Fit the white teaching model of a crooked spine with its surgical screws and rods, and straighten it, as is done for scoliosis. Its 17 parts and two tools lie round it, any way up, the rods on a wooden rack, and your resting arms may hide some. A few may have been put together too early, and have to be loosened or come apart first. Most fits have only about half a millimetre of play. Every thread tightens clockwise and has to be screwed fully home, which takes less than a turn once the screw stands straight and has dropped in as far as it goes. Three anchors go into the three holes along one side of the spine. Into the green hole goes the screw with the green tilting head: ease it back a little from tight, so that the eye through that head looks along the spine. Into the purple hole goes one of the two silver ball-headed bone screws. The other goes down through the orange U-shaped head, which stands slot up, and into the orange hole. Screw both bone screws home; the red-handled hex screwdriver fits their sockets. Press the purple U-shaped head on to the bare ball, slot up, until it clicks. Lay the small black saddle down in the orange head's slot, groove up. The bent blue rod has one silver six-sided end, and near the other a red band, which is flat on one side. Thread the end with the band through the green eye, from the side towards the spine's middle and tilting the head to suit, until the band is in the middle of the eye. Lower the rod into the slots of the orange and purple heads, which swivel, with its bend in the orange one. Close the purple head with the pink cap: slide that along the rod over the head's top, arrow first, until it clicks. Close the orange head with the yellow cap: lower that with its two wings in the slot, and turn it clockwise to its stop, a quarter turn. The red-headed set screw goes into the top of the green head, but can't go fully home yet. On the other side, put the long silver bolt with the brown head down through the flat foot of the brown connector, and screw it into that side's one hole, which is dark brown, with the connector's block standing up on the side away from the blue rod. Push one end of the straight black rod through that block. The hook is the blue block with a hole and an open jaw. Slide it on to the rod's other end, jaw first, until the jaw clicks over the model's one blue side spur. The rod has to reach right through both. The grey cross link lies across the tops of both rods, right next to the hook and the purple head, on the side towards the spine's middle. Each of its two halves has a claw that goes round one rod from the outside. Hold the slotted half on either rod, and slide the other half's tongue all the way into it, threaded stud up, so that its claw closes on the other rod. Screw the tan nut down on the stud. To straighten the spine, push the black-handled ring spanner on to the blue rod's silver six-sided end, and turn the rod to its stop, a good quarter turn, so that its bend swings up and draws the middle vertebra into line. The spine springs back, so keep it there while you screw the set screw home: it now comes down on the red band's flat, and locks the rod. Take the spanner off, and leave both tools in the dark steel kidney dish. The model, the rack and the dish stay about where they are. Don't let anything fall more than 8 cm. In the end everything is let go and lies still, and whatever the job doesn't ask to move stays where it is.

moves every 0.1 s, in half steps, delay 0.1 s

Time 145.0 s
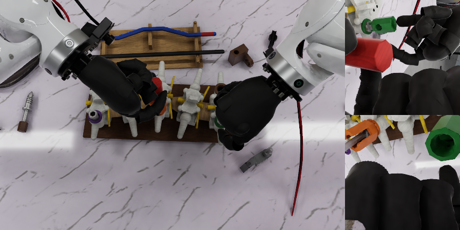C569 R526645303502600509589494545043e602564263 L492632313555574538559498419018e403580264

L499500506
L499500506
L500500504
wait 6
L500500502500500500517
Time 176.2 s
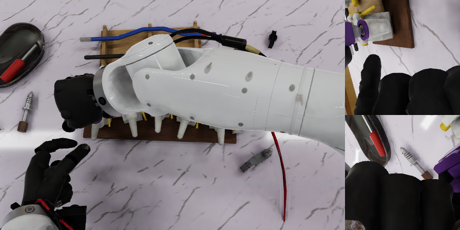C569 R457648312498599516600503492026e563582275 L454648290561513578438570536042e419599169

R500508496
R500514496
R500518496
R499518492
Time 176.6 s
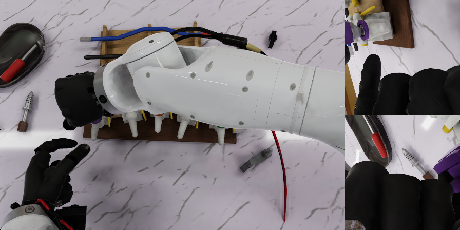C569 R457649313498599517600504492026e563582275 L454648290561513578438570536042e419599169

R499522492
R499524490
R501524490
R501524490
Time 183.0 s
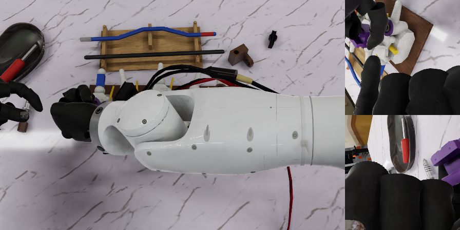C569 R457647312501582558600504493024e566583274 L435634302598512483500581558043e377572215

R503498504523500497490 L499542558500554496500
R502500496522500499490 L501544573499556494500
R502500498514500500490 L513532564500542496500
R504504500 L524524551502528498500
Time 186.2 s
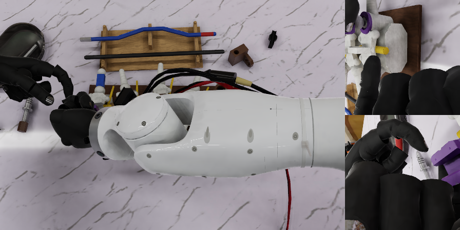C569 R457648309500584554600503495024e566584274 L441647315580509440528582550043e396591246

hold
R500504500
R500506500
R500510500
R500510500
R500506498
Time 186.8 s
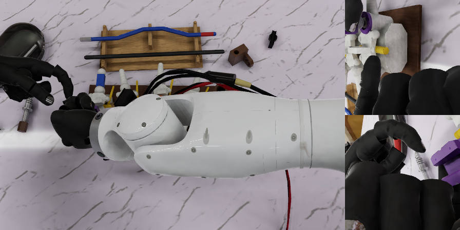C569 R456650309501584554600503495024e566584273 L441647315580509440528582550043e396591246

hold
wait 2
R500506500
R500510500
R500512498
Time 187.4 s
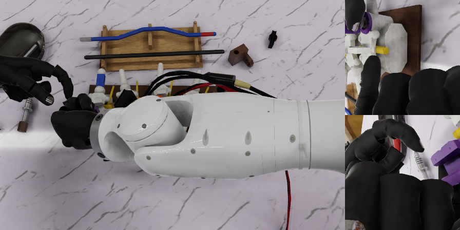C569 R456650309500584554600503495024e566584273 L441647315580509440528582550043e396591246

R500514498
R500514498
R502512500
R500506500
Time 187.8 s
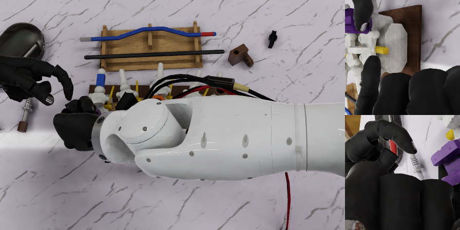C569 R456653309501584554600503495024e565585273 L441647315580509440528582550043e396591246

R500506498
R500506498
R502506498
R502506498
R500506498
R500506498
R502506498
R502504498
R502504498
R502506498
R502506498
R502504498
R502508498
R500510498
R502510498
R502510496
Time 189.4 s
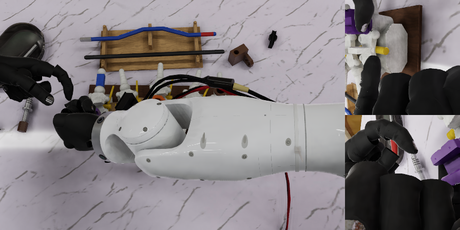C569 R456653309500584554600503495024e565585273 L441647315580509440528582550043e396591246

R502504498
R504500498
R504496500
R504492500
R502492502
R502494504
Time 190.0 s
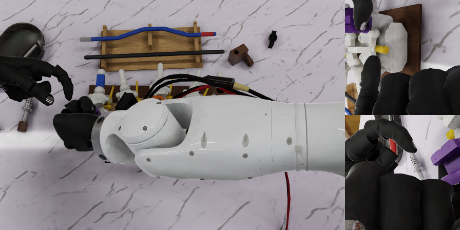C569 R456652309500584553600503495024e565585273 L441647315580509441528582550043e396591246

R502496504
R502496504
R502496504
R500496504
R500496504
R500496504
R500498504
R500498504
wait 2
R502502504
R501506506
R501506510
R502506514
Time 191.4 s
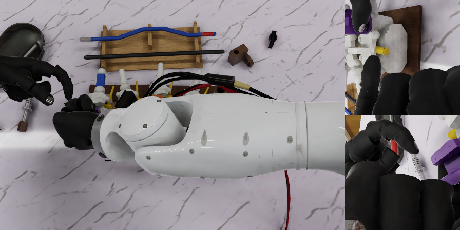C569 R456652310500584554600503495024e565585273 L441647315580509441528582550043e396591246

R503504510
R503502506
R502502502
hold
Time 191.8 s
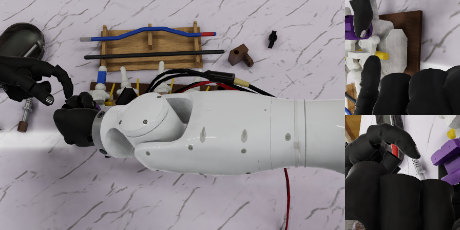C569 R456652311500584554600503495024e565585273 L441647315580509441528582550043e396591246

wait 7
R502502500498500500520
R502502500498500500520
R500502498498500500511
R493500489
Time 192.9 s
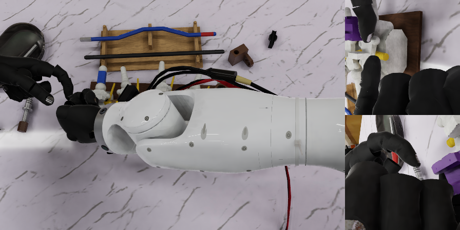C569 R457653313501584554600502494035e565584273 L441647315580509441528582550043e396591246

R493500489
R495500491
R497500494
hold
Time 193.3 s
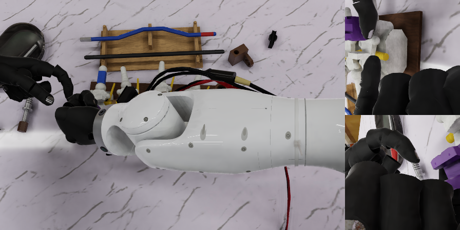C569 R457653312501585553600502495036e565585273 L441647315580509441528582550043e396591246

hold
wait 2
R496492481
R494484463
R503462460500502502500
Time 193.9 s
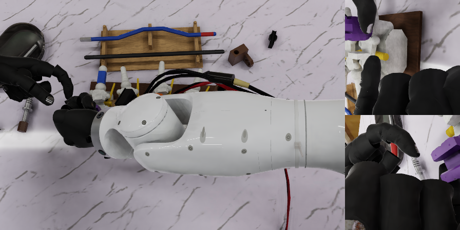C569 R456651308501585553600503495036e566584273 L441647315580509441528582550043e396591246

R514444469500506502500
R544432505497520506516
R568428536493534511516
R595444562492546513508
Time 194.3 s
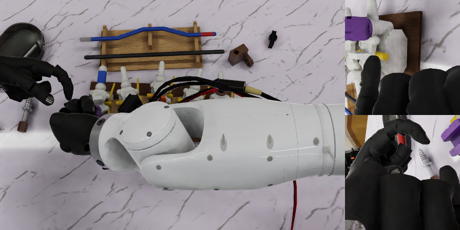C569 R462641306504586550599505485047e572584272 L441647315580509441528582550043e396591246

R601458564492548515500
R609478563488550515500
R611484568488552515500
R611504568490554515500
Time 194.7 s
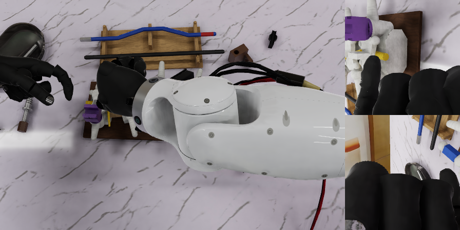C569 R483634319511591541587512451050e586583266 L441647315580509441528582550043e396591246

R611522566490552515500
R611538562488552515500
R613540566488552513500
R613542566488552513500
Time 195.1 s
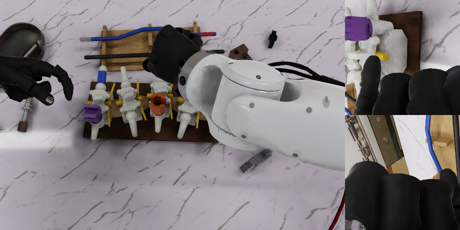C569 R504638331513595529562515423050e593585260 L441647315580509441528582550043e396591246

R615540566490552513500
R615540566488552513500
R613540566488552513500
R615538568490552513500e491518493
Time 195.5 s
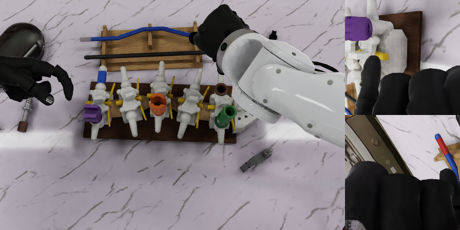C569 R526646344511598516529512405050e595587257 L441647315580509441528582550043e396591246

R611540566490550513500
R610540561490550513500
R608538561490550513500
R589538551491540511500
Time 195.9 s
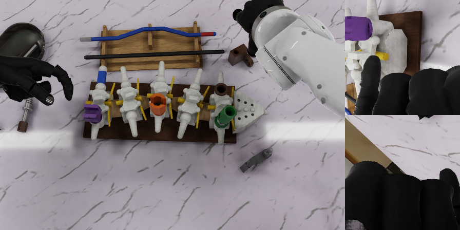C569 R547654357505600505493506400050e592590257 L441647315580509441528582550043e396591246

R573536543493532507500
R553528530496524503500
R540520521498518504500
R521508513500510502500
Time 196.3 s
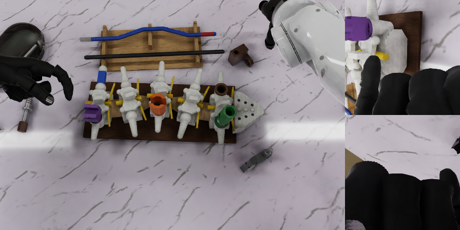C569 R559661364500600500473500404050e586591260 L441647315580509441528582550043e396591246

R511502505
R502498502
R504498502
R504498502
R504498502
hold
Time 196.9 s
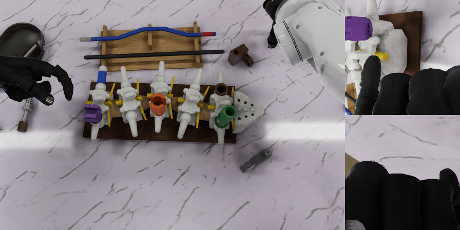C569 R561662365500600500470500404050e585591261 L441647315580509441528582550043e396591246

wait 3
R500514500
R500528498498498500500
R498536496
R500536496
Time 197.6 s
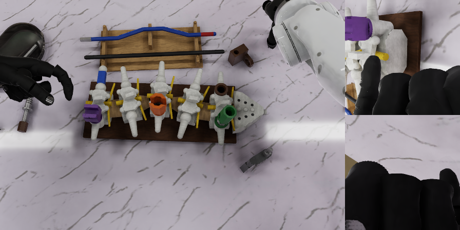C569 R561666366500600500471500404050e583592262 L441647315580509441528582550043e396591246

R498532496
R500530496
R500520496
R500510496
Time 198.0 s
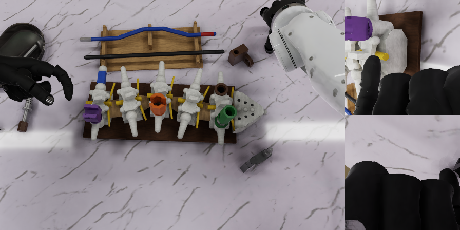C569 R561670365500600500471500404050e580593262 L441647315580509441528582550043e396591246

R500504496500498502471
R498502498500498502471
R502502498500500500490
R500500498500500500490
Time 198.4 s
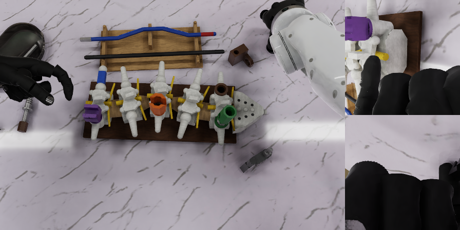C569 R561671365499600500472499404038e580593262 L441647315580509441528582550043e396591246

R500500498500500500490
hold
hold
hold
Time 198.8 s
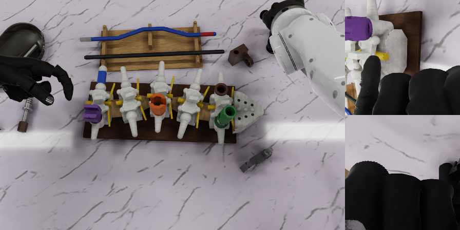C569 R561671365499600500472499404038e582593261 L441647315580509441528582550043e396591246

hold
R500478500
R500456500
R484440496502490500490
R469438488502482500490
R438448466500460500490
